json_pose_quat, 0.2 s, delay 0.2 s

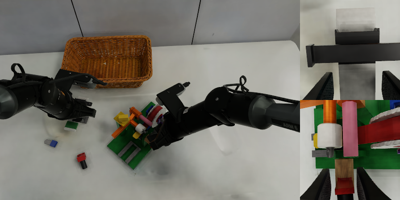R 246 -20 94, 11 59 -80, 65 -65 -39, 24. L 338 205 77, 25 -8 -97, -28 -96 0, 45. Camera -1 15 684, 52 -4 -85, -9 -100 0
{"right": {"position": [0.246, -0.020, 0.094], "rotation": [0.275, -0.895, -0.313, -0.157], "gripper": 0.024}, "left": {"position": [0.338, 0.205, 0.077], "rotation": [0.020, 0.982, -0.138, 0.129], "gripper": 0.045}}

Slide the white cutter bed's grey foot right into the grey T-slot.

{"right": {"rotation": [0.276, -0.895, -0.312, -0.158]}, "left": {"position": [0.342, 0.204, 0.067], "rotation": [0.019, 0.981, -0.139, 0.131], "gripper": 0.046}}
